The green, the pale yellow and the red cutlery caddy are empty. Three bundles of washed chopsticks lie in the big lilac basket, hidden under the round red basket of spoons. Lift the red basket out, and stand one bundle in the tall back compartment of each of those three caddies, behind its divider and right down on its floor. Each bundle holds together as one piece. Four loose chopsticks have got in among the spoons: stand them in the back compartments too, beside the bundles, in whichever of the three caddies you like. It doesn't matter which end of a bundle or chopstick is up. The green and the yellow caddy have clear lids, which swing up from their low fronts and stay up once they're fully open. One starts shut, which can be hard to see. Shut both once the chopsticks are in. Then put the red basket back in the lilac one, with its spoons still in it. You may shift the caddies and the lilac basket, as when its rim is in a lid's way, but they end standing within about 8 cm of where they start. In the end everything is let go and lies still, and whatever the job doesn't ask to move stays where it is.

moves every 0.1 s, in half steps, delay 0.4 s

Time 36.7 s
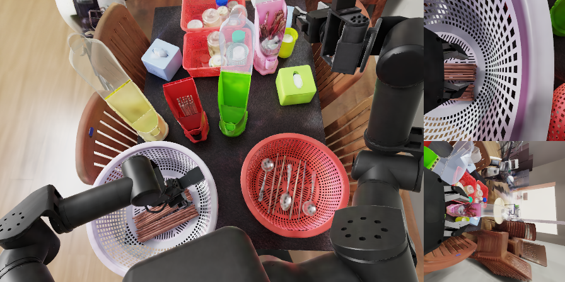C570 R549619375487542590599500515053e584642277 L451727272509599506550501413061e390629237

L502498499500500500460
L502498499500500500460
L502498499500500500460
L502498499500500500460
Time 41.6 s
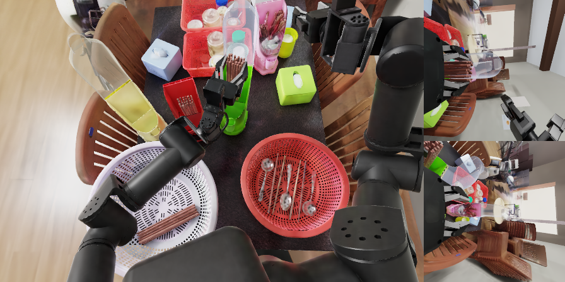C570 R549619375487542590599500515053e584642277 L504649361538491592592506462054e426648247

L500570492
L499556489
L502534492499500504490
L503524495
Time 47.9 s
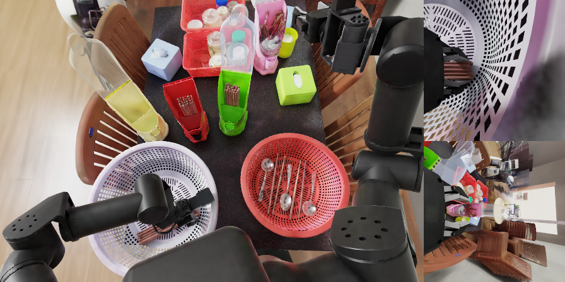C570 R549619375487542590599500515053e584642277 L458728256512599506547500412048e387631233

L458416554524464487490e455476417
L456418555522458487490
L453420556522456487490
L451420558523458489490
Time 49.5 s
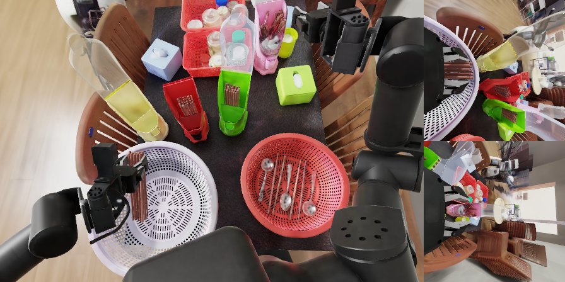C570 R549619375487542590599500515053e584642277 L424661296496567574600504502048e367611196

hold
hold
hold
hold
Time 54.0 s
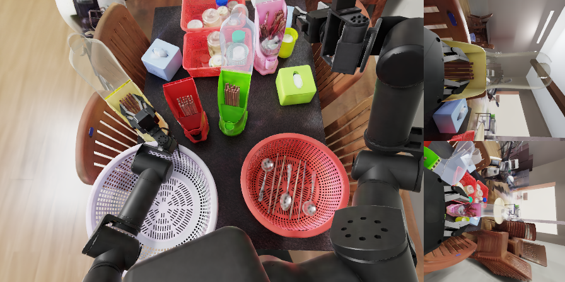C570 R549619375487542590599500515053e584643276 L406677351433495574574499567048e423659231

R501578438473508508500 L511492488
R501600420465510508500e548518440 L523488475
R503614412461508509495e575506420 L538478456
R508620407458508504495 L545470443496502499500e457508457
R501620405457508506495 L517472432485514494500e418498430
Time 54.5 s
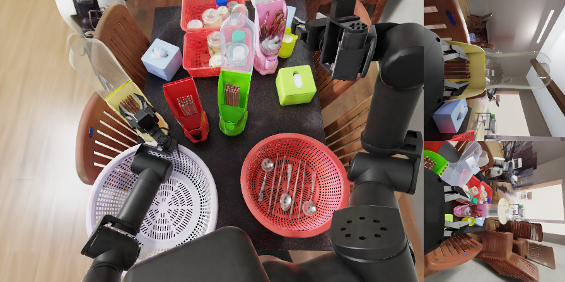C570 R549627367487551585599504512053e585645273 L407676350433495574574500567054e421660229

R501616405461510507500e546502423 L485474426474524489500
R501614405461510507500e551494420 L453474414468528486500
R503614402460508505500 L445472414465532485500
R503614402459508506500 L437470412463532485495
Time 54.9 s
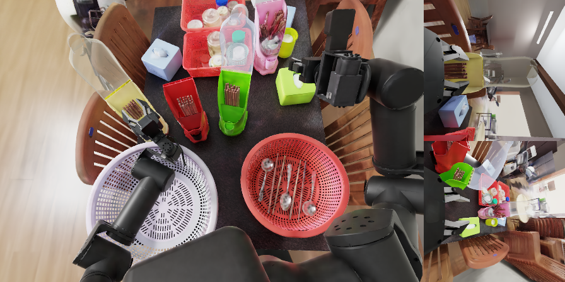C570 R549649349488572568599513504048e593648259 L413672340436500577577501564053e411659220

R501612403461508509500e529490433 L437468412463532485495
R502610408461508509500e538476439 L435468412462532487495e408372405
R503610406462506505500 L433470412462532489500e427354412
R501610420466508506500 L433470412462530489500
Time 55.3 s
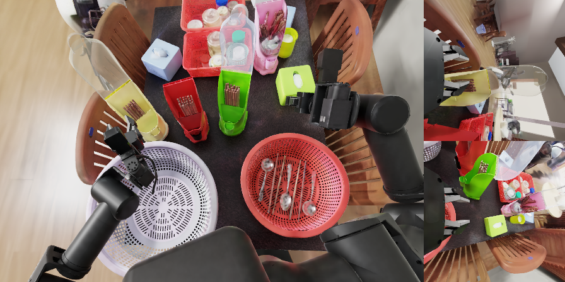C570 R549669333488586549598518494047e599648247 L404669324453526584588506548053e390650203

R498610434471508507500e515486473 L431472413462530489500
R499608452478506505500e519480488 L443476430471524493500
R506608460482502500500 L451484447476516496500
R501586471485502501500 L479498468486508497500
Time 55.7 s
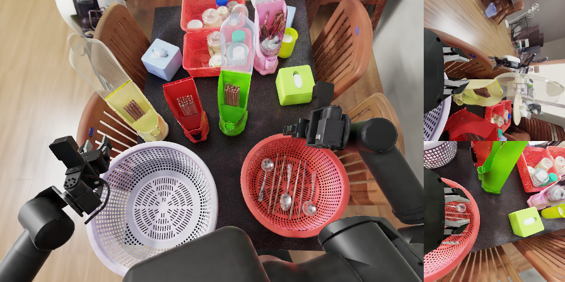C570 R549693313484596524596521482047e603647235 L390664304482558580598503521047e371620184

R498562481489502501500 L490496491
R497530495 L505504495
R497510497 L507504496
R498498501 L507504496
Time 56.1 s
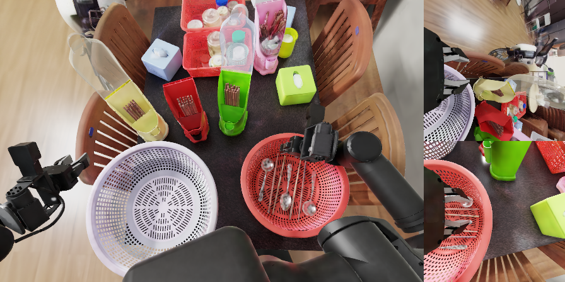C570 R550714305482598512595520476047e604647232 L380660294494570571600500508047e368597176

Re505494503 L507504496
L505502497
hold
hold
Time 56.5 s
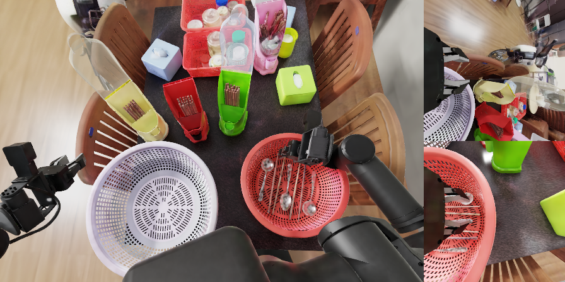C570 R550717304482598510595520475047e603648233 L380661294494570571600500508047e368595176

hold
hold
hold
hold
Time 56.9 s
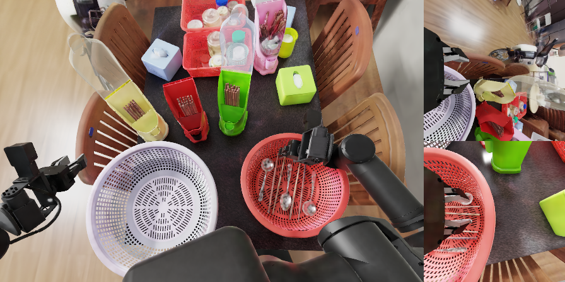C570 R549717304482598510595520475047e603648233 L381661293495570571600500507047e368595176

hold
R496512501
R493524502499500496500
R490540508498500491500
R485550511498500491500
R485544509
R490532506500502498500
R497526505
R495526505
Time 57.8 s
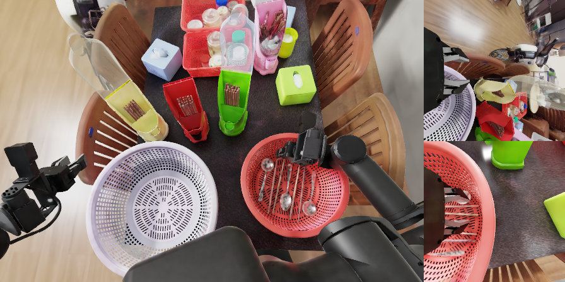C570 R548725305487599509596515475047e600650235 L381661293495570571600500507047e368595176

R497520505
R497514503
R504508501500500500484
R513504499500500500484
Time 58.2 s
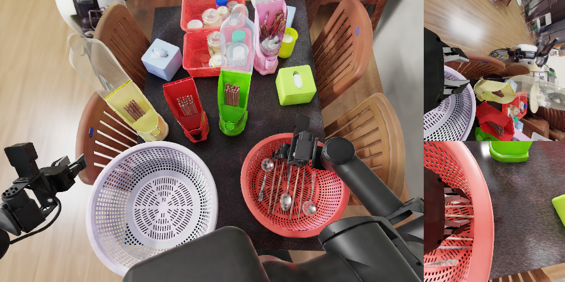C570 R546731306487599509596514474047e597653236 L381661293495570571600500507047e368595176

R517502496500500500473
R520504495499500498481
R514504495499500498472
R505504497500500500480
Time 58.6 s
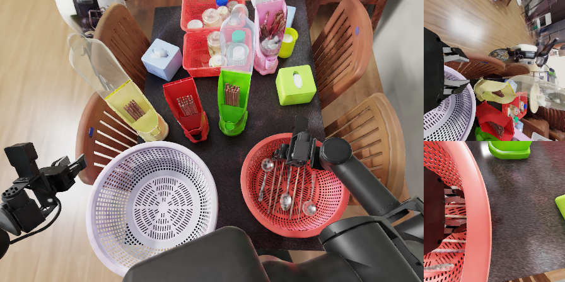C570 R547732306487599509596515475036e597653237 L381661293495570571600500507047e368595176

R502504499500500500491
R502502499500500500491
R502502499498500500491
R503488497502500499491
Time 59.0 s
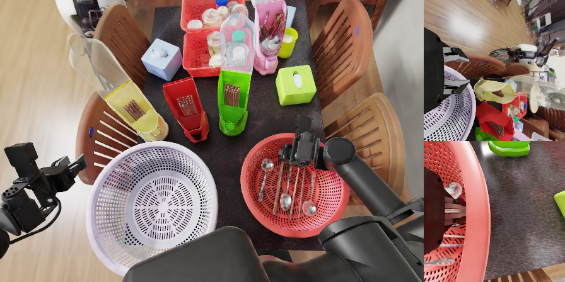C570 R549732306487599509596515475010e598652236 L381661293495570571600500507047e368595176

R503474497507500498491
R502448500514500495491
R501432502518502494491
R497414505518502492491
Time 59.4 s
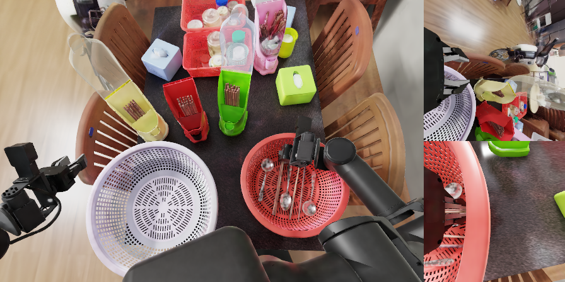C570 R549732305487599509596515475010e598652236 L381661293495570571600500507047e368595176

R494404507517502488491
R489390512520502486491
R486384513520502486491e521478515
R477386519519498488491e526470537
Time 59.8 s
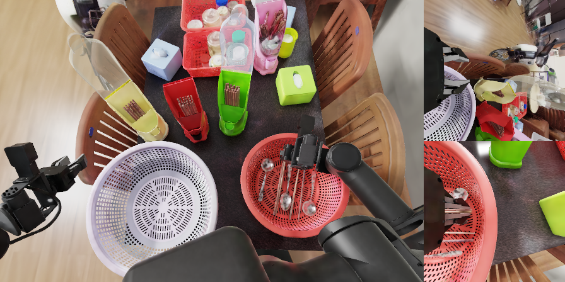C570 R549720305493598520596512475010e601650231 L381661293495570571600500507047e368595176

R470392521518492486491
R452402527519486490491
R438408534522480495491
R427422538522472495491e515438607
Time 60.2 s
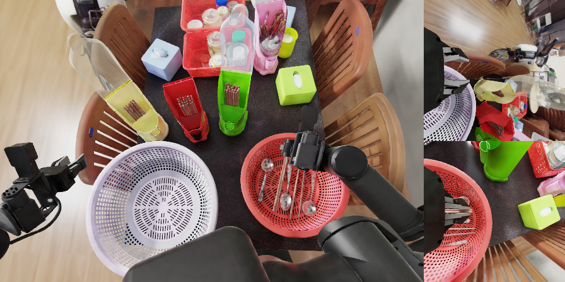C570 R547697308503595532597505475010e604645233 L381661293495570571600500507047e368595176

R416432541519466498491e488466598
R406436547518462500491
R403434552522462501491
R401436552522462503491e453494583
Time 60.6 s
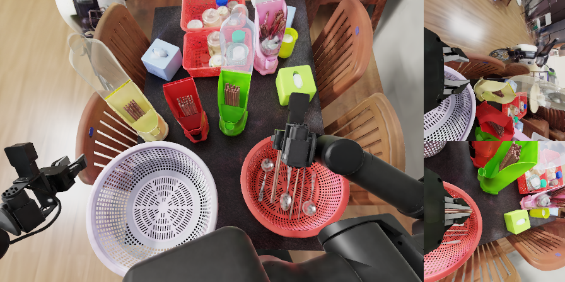C570 R536680314504589545599502488010e607639248 L381661293495570571600500507047e368595176

R401436552520462503491e453482583
R425446543516470500491
R440456533514478501491
R469476517508488502491
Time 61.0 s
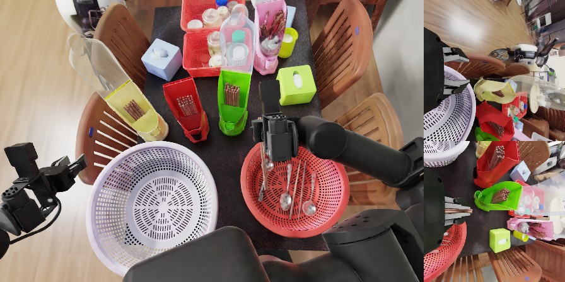C570 R516668322489583555599503516010e600637264 L381661293495570571600500507047e368595176

R488490505e499486512
R500496502e504486507
R500496502
R498496501
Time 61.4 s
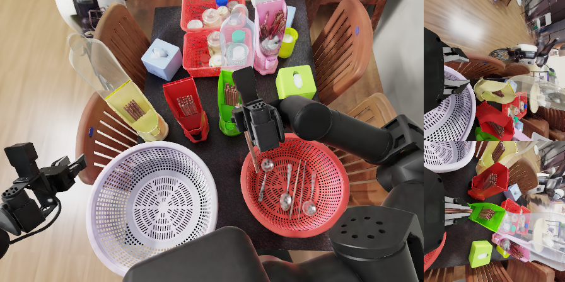C570 R504661329479577560594501533010e594635274 L381661293495570571600500507047e368595176

R500496500
R500496500
hold
hold
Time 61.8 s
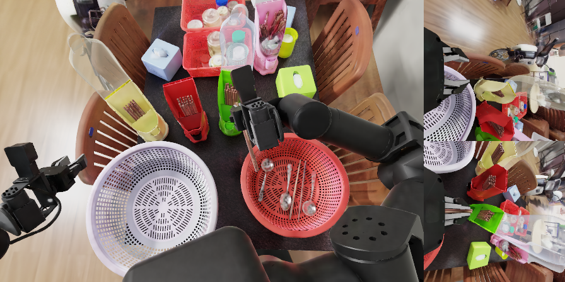C570 R504661329479577560594501533011e594634275 L381661293495570571600500507047e368595176

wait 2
R499488506510504500491
R498476510520508503491
R496464509530514505491
R495454513539518508491e500512492
R491452510541516508491e494516492
R494454509542516506491
R493458511541516508491
R493464511539516508491
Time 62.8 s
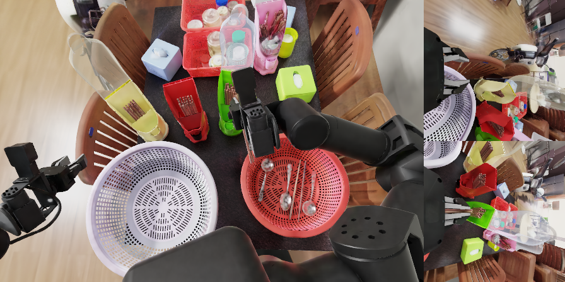C570 R504652333483560578597498522011e593637273 L381661293495570571600500507047e368595176

R498470516538516505491
R502476519536516503491
R508492527535514500491e476548463
R511504531533512500491e478550455
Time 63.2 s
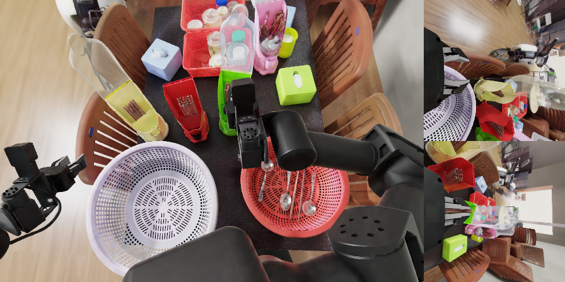C570 R503640337492530595600498509011e590642271 L381661293495570571600500507047e368595176

R522518543523510497491
R524518553519508497491
R521524550515504498491e491520479
R514536543509500498491e488524474
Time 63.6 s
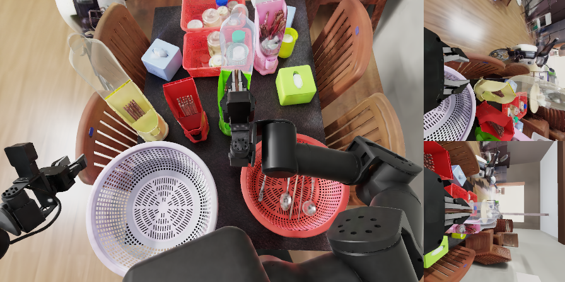C570 R505635342502502600600499498011e586649267 L381661293495570571600500507047e368595176

R512556519
R506570499502502499491
R498588481504500499491
R498598475509500498491e479536450
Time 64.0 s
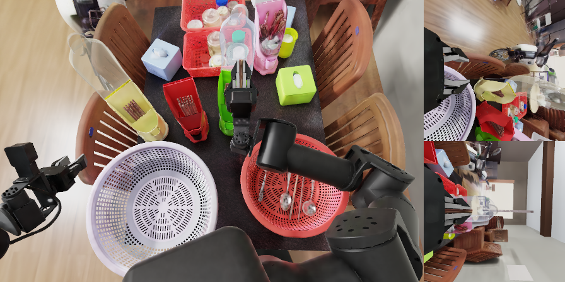C570 R508639352504490599600499496011e584653263 L381661293495570571600500507047e368595176

R497604468511500497491e470538447
R500610467511502497491
R499596479507500498490
R500582490505500497490
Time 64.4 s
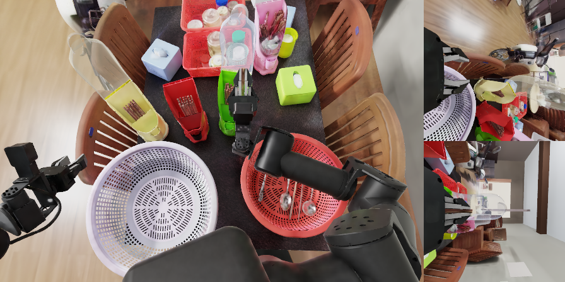C570 R509652351504482598600499495011e581658257 L381661293495570571600500507047e368595176

R501554496
R500542500
R498518501
R498506500
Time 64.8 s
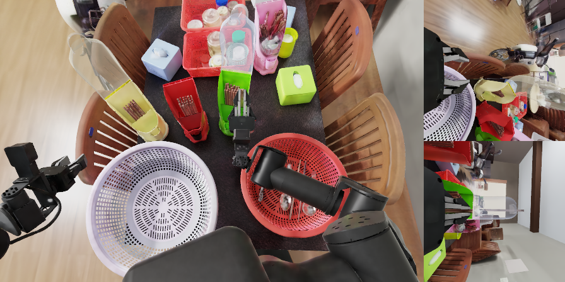C570 R509670346505475597600499495011e576663250 L381661293495570571600500507047e368595176

hold
hold
hold
hold
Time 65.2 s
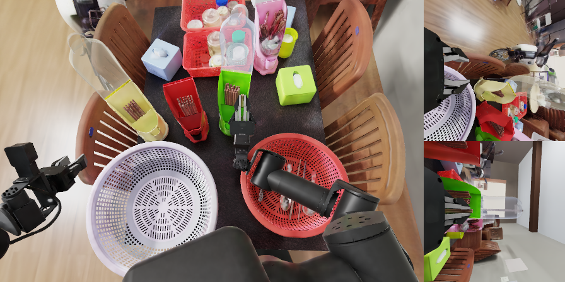C570 R509675346505475597600498494011e573664250 L381661293495570571600500507047e368595176

R498502500500500500514
R500502500502500500511
R500502500502500500509
hold
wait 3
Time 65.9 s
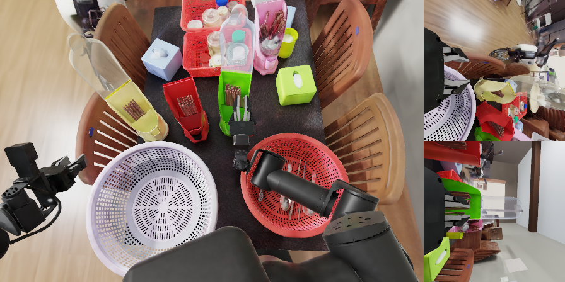C570 R509675346505474596600498495020e573664250 L381661293495570571600500507047e368595176

R498492481
R498484465
R498478442494500501500
R499476428490500500500
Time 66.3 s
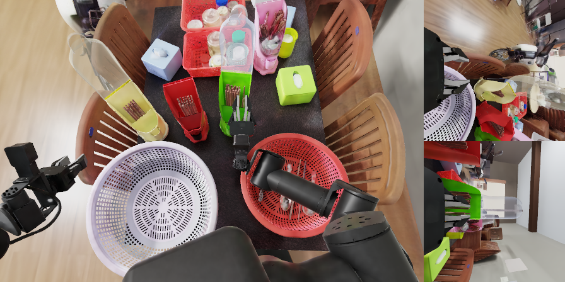C570 R509675346505474596600498495021e573664249 L381661293495570571600500507047e368595176

R499486438474502504507
R501500453460504505507e519502441
R507502465451506507510e509506438
R518510469446510509507
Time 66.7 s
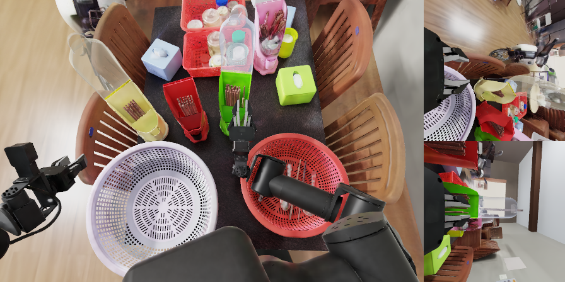C570 R508670336506477597600498494021e577664245 L381661293495570571600500507047e368595176

R536512470447510507508
R550516465445510507505
R580520460447510506500e510496433
R600524454447510506500e510494416
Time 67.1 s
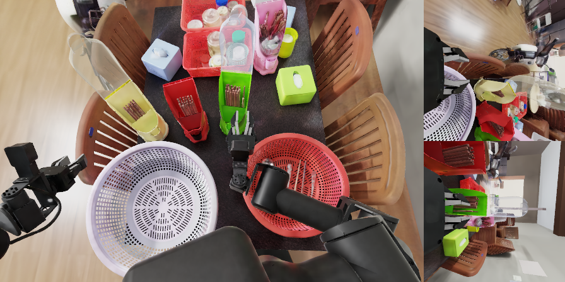C570 R510673329510513599599498490031e581664235 L381661293495570571600500507047e368595176

R620536447445512505500
R627532451448512504500
R629534451446512501500e527480467
R629532453446514501500e591430508
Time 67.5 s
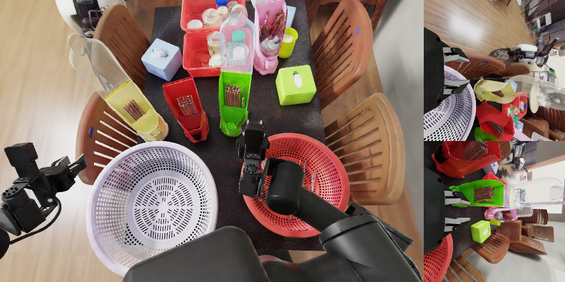C570 R523679319514553584599498485036e584662227 L381661293495570571600500507047e368595176

R622540458450514504500
R615548460450508496500e600398529
R582566467452508501500e560428531
R561574480459508500500
